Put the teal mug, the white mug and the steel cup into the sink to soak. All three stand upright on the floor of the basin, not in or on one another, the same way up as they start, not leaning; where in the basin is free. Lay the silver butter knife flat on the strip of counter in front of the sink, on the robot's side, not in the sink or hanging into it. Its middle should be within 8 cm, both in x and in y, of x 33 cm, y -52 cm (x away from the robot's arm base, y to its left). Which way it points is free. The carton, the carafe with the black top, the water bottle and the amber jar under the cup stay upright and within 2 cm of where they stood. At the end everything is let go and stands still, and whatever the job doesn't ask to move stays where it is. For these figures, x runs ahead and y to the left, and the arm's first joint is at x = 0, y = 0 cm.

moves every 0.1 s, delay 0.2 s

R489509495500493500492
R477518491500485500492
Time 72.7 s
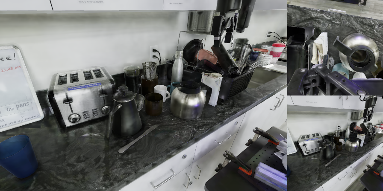C529 R577528394508600499423505436087e653458306

R476518491500485500492
R470523488500482500490
R467524487500480501491
R473520490500483501491
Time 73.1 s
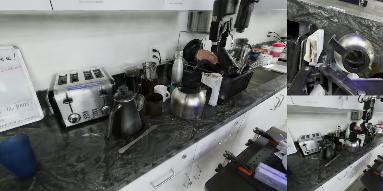C529 R572531392508600500431505428079e653458307

R470522488499482501490
R468523487499480501491
R472519488499483501491
R468522486499482501489
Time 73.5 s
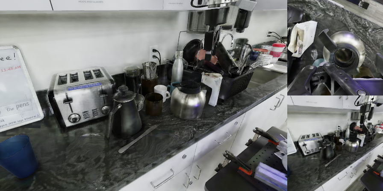C529 R564538389508600501445506417066e651457310

R466523485499480502491
R470520487499482502491
R469523486499481502492
R467525485499480502492
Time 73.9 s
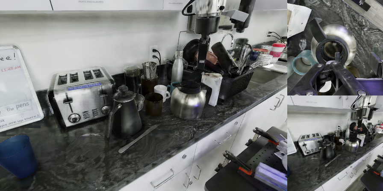C529 R556544385507600503461505408052e648456314

R471522487499483502492
R469525486498482502493
R468527486498480502494
R472523489498483502494
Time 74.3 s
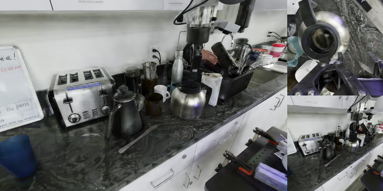C529 R547551382506600504479505402044e644455317

R470527488498482502500
R468529487499480502500
R472524489499483502500
R471527488499482502500
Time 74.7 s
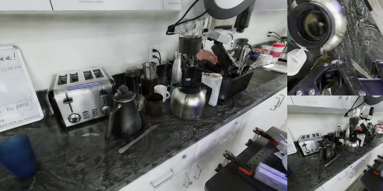C529 R540559379504600504497504400038e639455321

R470529489499480502500
R474524492499482502500
R472527491499481501500
R469529491499480501500
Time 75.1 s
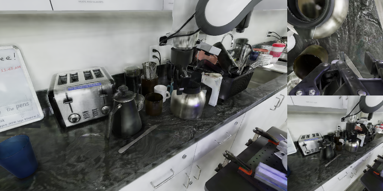C529 R532567376501600504515504401038e633456325

R471524493499483501500
R469528493499482501500
R467530494499480501500
R471526495500482501500
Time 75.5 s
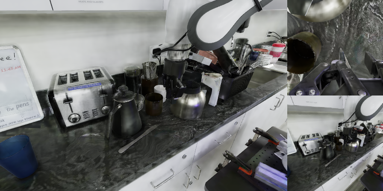C529 R525576373499600503532503405038e626457330

R469530494500481501500
R470531495500481501500
R471530496500481501500
R474528497501484501500
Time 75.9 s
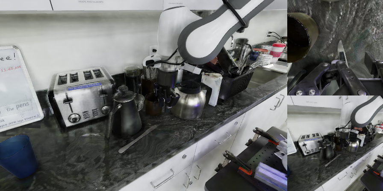C529 R518584371497600501548502412038e618460335

R478524499501487501500
R482520499501490501500
R485516499501492500500
R487512500501493500500
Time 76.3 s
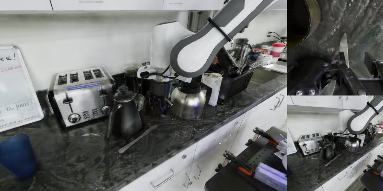C529 R513593369496600499560502420038e611463339

R488509500501494500500
R488508500501494501500
R489508500501494501500
R489508500501494501500
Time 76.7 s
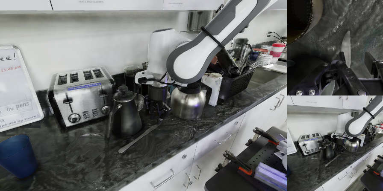C529 R511597369496600499564501423038e607465342

R490507500501495500500
R491505501502496500500
R492502501502497500500
R493501501502497501500
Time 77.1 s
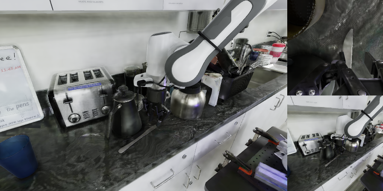C529 R509600368496600498566501425038e606466343

R494500501
R495499501
R496500500
R497500500
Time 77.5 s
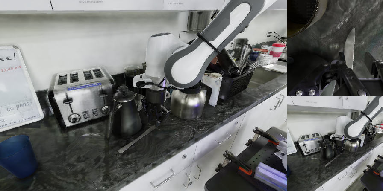C529 R509600369496600499568502426038e605467343

R498500500
hold
hold
hold
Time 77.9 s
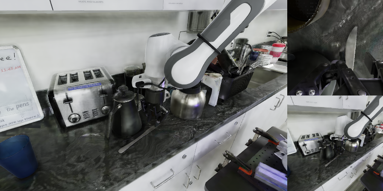C529 R508600368495600500569503427038e605467343

hold
R501503501
R500506501
R500509501499500500500
R501510502
R501511502500499499500
R500509502
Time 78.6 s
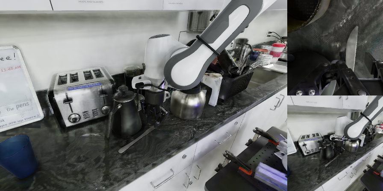C529 R507601368495600500569503428038e604467344

R500508502
R500508502
R500508502
R500508502
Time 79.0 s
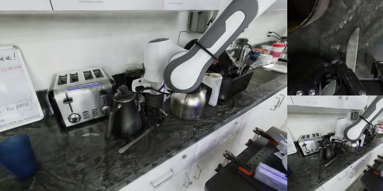C529 R507604368496600500570502428038e602469345

R500508502
R501508503
R501508503
R501509503
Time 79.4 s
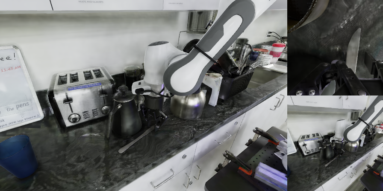C529 R507607368496600499570502429038e601470346

R500500500500500500500
hold
hold
hold
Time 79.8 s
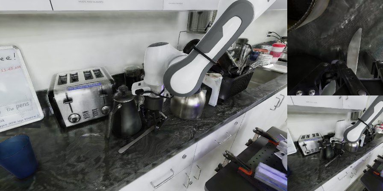C529 R507607368496600499570503429039e601470346

R500500500500500500461
R500500500500500500461
R500500500500500500461
R502501500500500500476
R504503499500500499492
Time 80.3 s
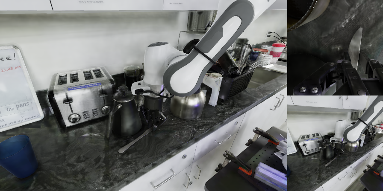C529 R506607368495600500570503429016e601470346

R504503499
R504503499
R504503499
R504502499
R504502499
R504502499
R503502499
R504490499
R504478499
R514460497500505499500
R524443496500509500500
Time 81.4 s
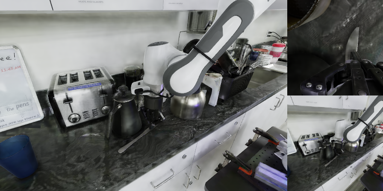C529 R506606368496600500571503429000e602469346

R536430494500514501500
R548425490499518502500
R542441490499515502500
R547445489499517502500
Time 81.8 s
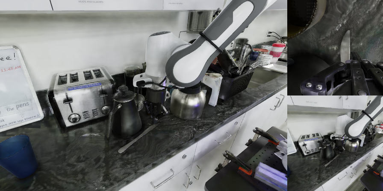C529 R511597369498600500565502424000e608465342

R550448489499519502500
R555447491498523502500
R560443493499525503500
R545453493499519504500
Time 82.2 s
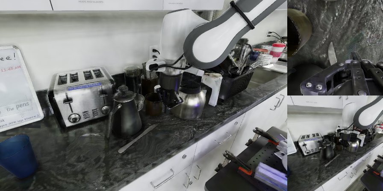C529 R524584367499600501552502414000e622458331

R529466493499512504500
R514479492498506504500
R504487492497504503500
R500490493497503503500
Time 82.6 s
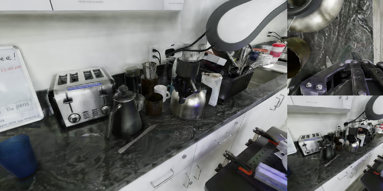C529 R536573367499600504537504407000e636455322

R498490493497503503500
R498489495498502503500
R499490496499501503500
R500492498
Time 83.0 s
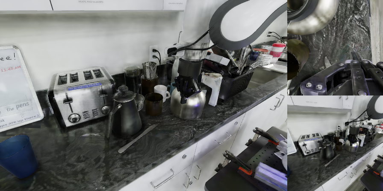C529 R537573366498600502534503406000e637455320

R501495499
R502499499
R502502499
R501503500
